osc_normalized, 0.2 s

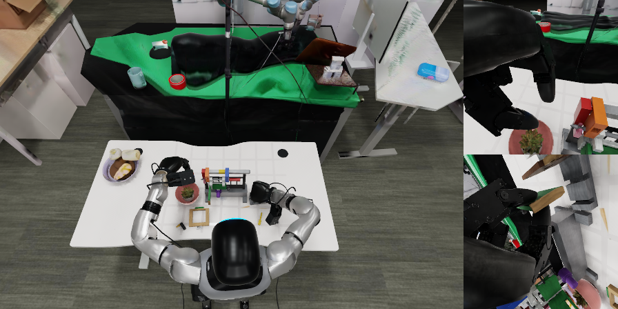R 349 -151 87, 52 -22 -83, 11 98 -19, 6, tips -8 80 125, 3 95 122, -44 50 62. L 379 168 243, -3 -39 -92, -90 41 -14, 25, tips -15 -71 125, -14 -106 125, -52 -47 58. Camera -146 11 1138, 57 -3 -82, -7 -100 -1

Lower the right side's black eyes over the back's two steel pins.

[-0.031, 0.010, 0.036, 0.122, 0.018, -0.023, 1.00, 0.000, 0.000, 0.000, 0.000, 0.000, 0.000, 0.000, 0.000, 0.000, -0.036, -0.128, 0.047, -0.048, -0.094, -0.063, 0.63, 0.001, -0.010, -0.002, 0.002, 0.006, -0.001, 0.000, 0.000, 0.000]
